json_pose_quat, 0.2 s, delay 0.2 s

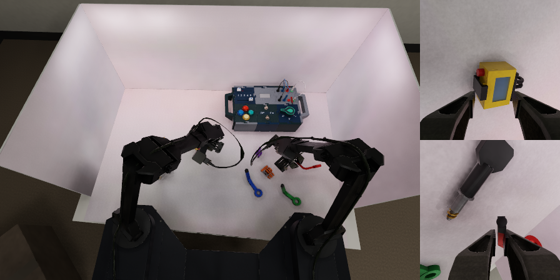R 286 -330 53, -8 -59 -80, 59 -68 44, 7. L 359 101 74, 19 35 -92, 35 85 40, 40. Camera -13 37 922, 42 2 -91, 4 -100 -1
{"right": {"position": [0.286, -0.330, 0.053], "rotation": [0.285, 0.906, 0.284, -0.134], "gripper": 0.007}, "left": {"position": [0.359, 0.101, 0.074], "rotation": [0.060, 0.197, 0.959, 0.195], "gripper": 0.040}}

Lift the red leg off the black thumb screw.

{"right": {"position": [0.304, -0.348, 0.061], "rotation": [0.369, 0.927, -0.041, -0.064], "gripper": 0.000}, "left": {"position": [0.343, 0.148, 0.089], "rotation": [0.069, -0.133, 0.979, 0.137], "gripper": 0.069}}
